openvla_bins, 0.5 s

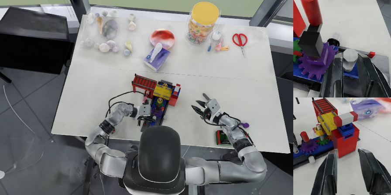R 223 31 896, -65 -48 59, 72 -63 28, 27. L 36 102 975, 85 28 45, -8 91 -40, 16. Camera 993, 2 -39 -92

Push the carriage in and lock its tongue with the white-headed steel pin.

128 128 128 128 128 128 80 130 122 131 128 128 128 0
